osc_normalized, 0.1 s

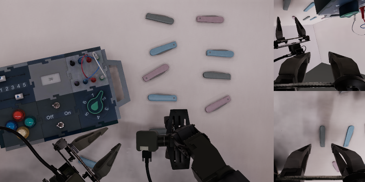R 236 -185 60, 3 2 -100, 100 -2 2, 61. L 244 -11 191, 61 -77 -18, 79 58 19, 45. Camera 301 -4 844, 8 -11 -99, -4 -99 11

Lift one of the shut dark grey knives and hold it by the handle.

[0.000, 0.000, 0.000, 0.000, 0.000, 0.000, -0.74, -0.033, -0.013, 0.010, -0.029, -0.020, -0.022, -0.27]
